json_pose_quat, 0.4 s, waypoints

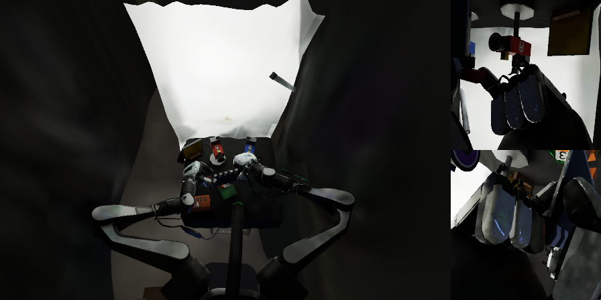R 418 -25 118, -25 62 -74, -95 -32 6, 4, tips 34 84 62, 34 56 67, 21 72 4, 37 72 -9, 51 70 -22. L 386 94 178, 29 -91 -30, 95 31 -3, 27, tips 27 -99 81, 26 -46 83, 14 -73 20, 29 -74 7, 44 -78 -6. Camera -118 18 1182, 54 2 -84, 1 -100 -1
{"right": {"position": [0.418, -0.025, 0.118], "rotation": [0.186, -0.751, 0.555, 0.306], "gripper": 0.004, "thumb": [0.034, 0.084, 0.062], "index": [0.034, 0.056, 0.067], "middle": [0.021, 0.072, 0.004], "ring": [0.037, 0.072, -0.009], "little": [0.051, 0.070, -0.022]}, "left": {"position": [0.386, 0.094, 0.178], "rotation": [0.471, 0.468, 0.657, -0.357], "gripper": 0.027, "thumb": [0.027, -0.099, 0.081], "index": [0.026, -0.046, 0.083], "middle": [0.014, -0.073, 0.020], "ring": [0.029, -0.074, 0.007], "little": [0.044, -0.078, -0.006]}}

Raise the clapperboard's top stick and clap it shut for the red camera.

{"right": {"rotation": [0.186, -0.751, 0.555, 0.307], "gripper": 0.000, "middle": [0.020, 0.072, 0.004]}, "left": {"position": [0.386, 0.097, 0.176], "rotation": [0.472, 0.465, 0.659, -0.355], "gripper": 0.006, "thumb": [0.028, -0.092, 0.080], "index": [0.026, -0.051, 0.081]}}
